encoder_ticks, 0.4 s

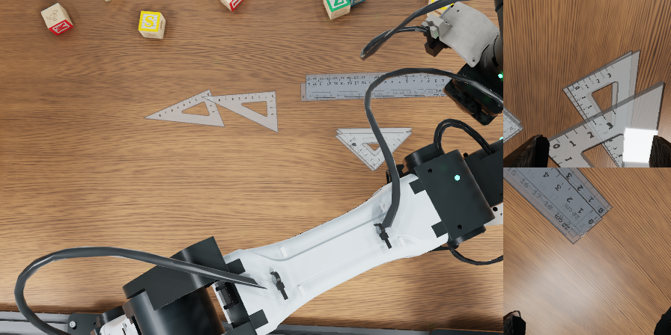R joints 7 109 81 -61 0 -41, 352 -208 84, 1 0 -100, 74 -67 1, 74. L joints -63 120 96 -63 -1 19, 189 -121 82, 2 -5 -100, -99 -14 -1, 55. Camera 139 2 851, 13 11 -99, 3 -99 -11
2128,3290,2969,1352,2050,1579,74,1326,3414,3144,1334,2042,2263,55

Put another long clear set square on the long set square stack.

2128,3290,2970,1351,2051,1579,75,1328,3433,3141,1333,2040,2272,51
